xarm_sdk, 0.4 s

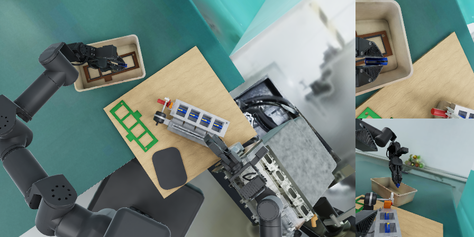R 413 -60 264, 33 92 -23, 17 -30 -94, 100. L 485 382 128, 24 -48 -84, -87 -49 3, 15. Camera 356 33 1532, 4 3 -100, 50 -87 0
right.set_servo_cartesian([412.7, -59.9, 263.7, -103.8, -14.6, -16.2])
right.set_gripper_position(784)
left.set_servo_cartesian([484.6, 381.9, 128.5, 178.0, -32.3, -59.7])
left.set_gripper_position(119)

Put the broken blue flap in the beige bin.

right.set_gripper_position(787)
left.set_servo_cartesian([501.0, 392.4, 81.1, 179.8, -32.3, -60.2])
left.set_gripper_position(61)
